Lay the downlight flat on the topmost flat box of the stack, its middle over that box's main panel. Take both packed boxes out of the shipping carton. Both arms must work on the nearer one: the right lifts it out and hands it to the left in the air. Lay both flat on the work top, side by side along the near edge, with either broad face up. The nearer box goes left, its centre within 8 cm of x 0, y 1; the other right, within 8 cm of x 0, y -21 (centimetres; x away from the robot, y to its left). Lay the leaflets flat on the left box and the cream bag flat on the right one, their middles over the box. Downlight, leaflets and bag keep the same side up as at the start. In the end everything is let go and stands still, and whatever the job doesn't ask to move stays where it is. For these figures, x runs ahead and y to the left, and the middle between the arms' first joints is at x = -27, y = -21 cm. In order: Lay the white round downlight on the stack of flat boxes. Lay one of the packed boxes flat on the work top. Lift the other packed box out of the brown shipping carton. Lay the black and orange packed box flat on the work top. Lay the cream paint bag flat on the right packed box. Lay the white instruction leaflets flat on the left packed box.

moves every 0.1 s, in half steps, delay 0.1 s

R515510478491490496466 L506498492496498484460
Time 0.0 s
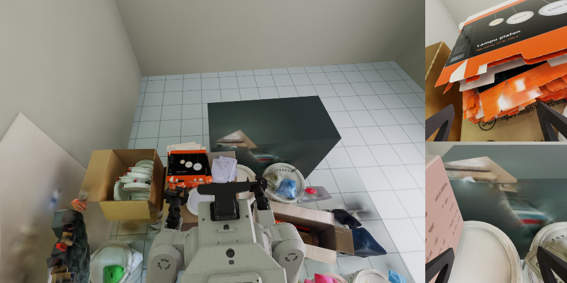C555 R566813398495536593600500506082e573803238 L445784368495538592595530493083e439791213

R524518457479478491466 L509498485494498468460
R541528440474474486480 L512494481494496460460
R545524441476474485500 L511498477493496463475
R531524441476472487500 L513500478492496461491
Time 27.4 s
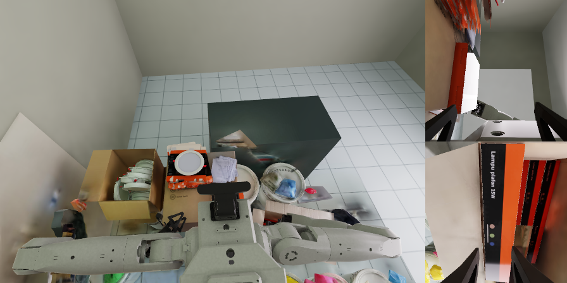C555 R605865320498599489523511597034e668733280 L460774325571500571500400501084e352693264

R493526498
R499522502
R500514510
R502508510502502500500
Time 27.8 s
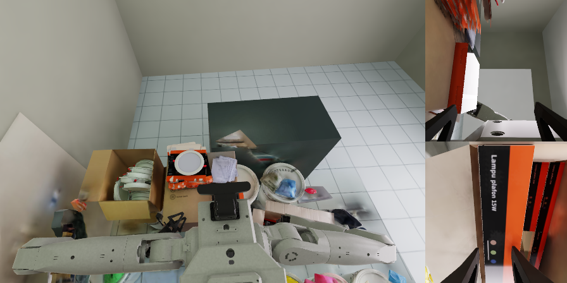C555 R605868322498599490523510597034e667738278 L460774325571500571500400501084e352693264

R502504510
R502504508502500500500
R501502512
R501502514502500501500
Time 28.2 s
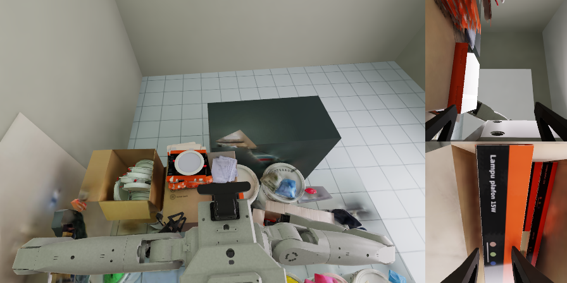C555 R605868324498600491523509597034e666739277 L460774325571500571500400501084e352693264

R502504508508500500500
R500504500514500497500
R498504490514500497500
R498506484510500498500
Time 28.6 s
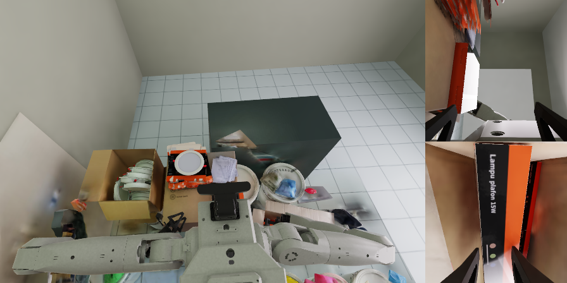C555 R606868327501600501523499597034e666739277 L460774325571500571500400501084e352693264

R498506484510500498500
R497504488512500497500
R497504488512500497500
R497506486512500499500
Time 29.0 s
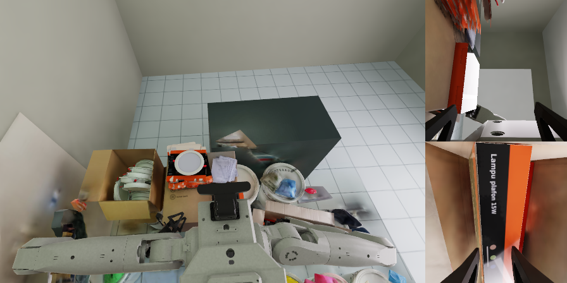C555 R606869327503599512523488597034e666739274 L460774325571500571500400501084e352693264

R497506486512500499500
R496506484512500497500
R497506488512500497500
R497506488512502499500e500498500
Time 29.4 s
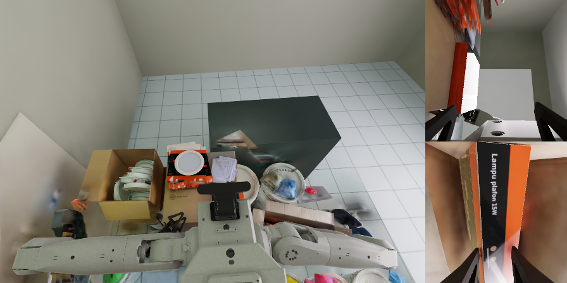C555 R606869327506597523522476595034e666739272 L460774325571500571500400501084e352693264

R497504486506502500500e501496506
R496502491
R498496492
R498492492
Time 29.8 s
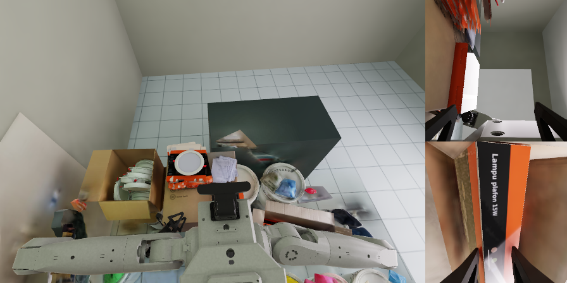C555 R606869326506597525523474594035e666738273 L460774325571500571500400501084e352693264

R498488492
R500486492
R500490494e507484519
R501496498e504490516
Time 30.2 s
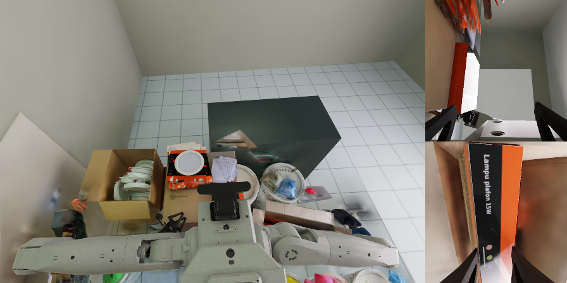C555 R606868324506597524523475594035e667736274 L460774325571500571500400501084e352693264

R501498504
hold
hold
hold
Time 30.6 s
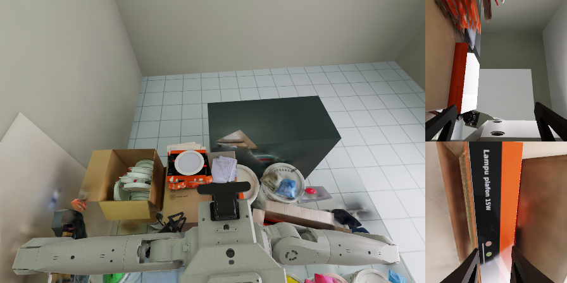C555 R606868324506597524522476594035e667735275 L460774325571500571500400501084e352693264

R502500510500500500519
R505498521500500500519
R503506520494500501512
R501514514490500502500
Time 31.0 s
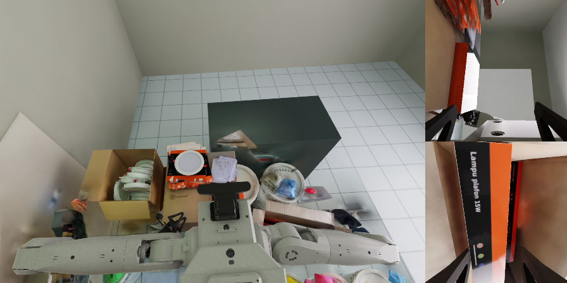C555 R606868325505598521523478595053e667736276 L460774325571500571500400501084e352693264

R501518512490500502500
R498520509490500502500
R497522503488500503500
R497522503487500505500
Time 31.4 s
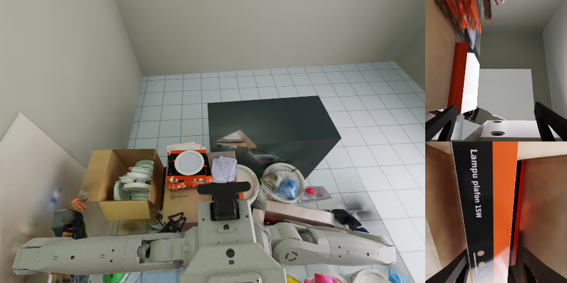C555 R607871327504599513523486596054e666740276 L460774325571500571500400501084e352693264

R498520509489500505500
R500518510490500502500
R499512502494500501466
R494506491498500500466
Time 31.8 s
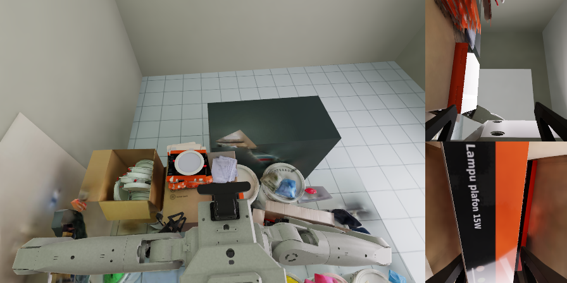C555 R607875328502600506524494597041e665743276 L460774325571500571500400501084e352693264

R496502491500498500478
R498502490500498500484
R499500496500500500485
R501500498500500500485
